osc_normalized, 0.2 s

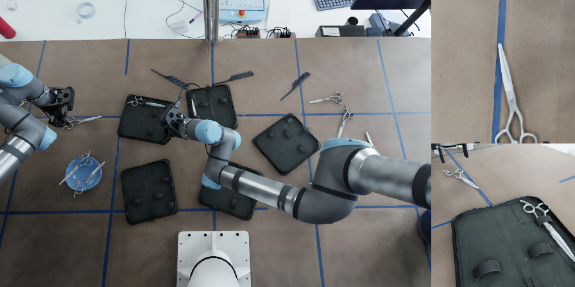R 537 195 45, 36 62 -70, 86 -51 -1, 0. L 586 592 53, 0 1 -100, -100 -3 0, 67. Camera 149 1 1041, 29 -1 -96, -3 -100 1

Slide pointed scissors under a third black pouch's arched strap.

[0.000, 0.000, 0.000, 0.000, 0.000, 0.000, 1.00, 0.003, -0.008, -0.001, 0.000, 0.000, 0.000, -0.54]
